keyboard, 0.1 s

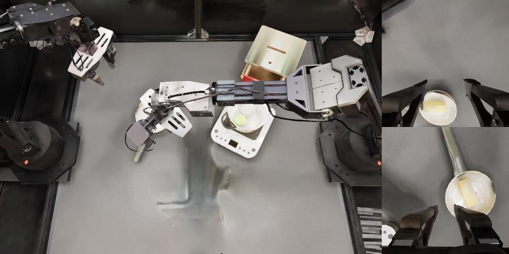R -86 693 275, -11 99 12, -74 -16 65, 27. L -256 626 394, 1 100 0, 43 0 91, 51. Camera 766, -2 94 35, 100 3 0

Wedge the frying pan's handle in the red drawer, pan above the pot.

R> s1
